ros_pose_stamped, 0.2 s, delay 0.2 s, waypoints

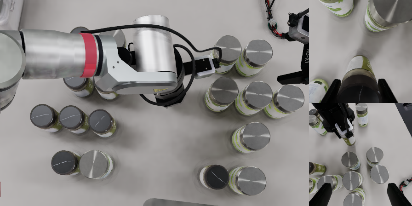R 428 -227 246, -1 64 -77, 98 -14 -13, 87. L 374 7 121, 5 -13 -99, -92 -39 0, 57. Camera 170 14 967, 18 2 -98, 12 -99 0
right_pose: {position: {x: 0.4277, y: -0.2265, z: 0.2459}, orientation: {x: -0.725, y: -0.598, z: -0.214, w: 0.267}}
right_gripper: {position: 0.0869}
left_pose: {position: {x: 0.3738, y: 0.0073, z: 0.1209}, orientation: {x: 0.831, y: -0.552, z: 0.059, w: 0.040}}
left_gripper: {position: 0.0570}

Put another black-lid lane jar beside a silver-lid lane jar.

right_pose: {position: {x: 0.4283, y: -0.2261, z: 0.2454}, orientation: {x: -0.725, y: -0.597, z: -0.214, w: 0.267}}
right_gripper: {position: 0.0880}
left_pose: {position: {x: 0.3858, y: 0.0249, z: 0.1109}, orientation: {x: 0.874, y: -0.480, z: 0.058, w: 0.033}}
left_gripper: {position: 0.0417}
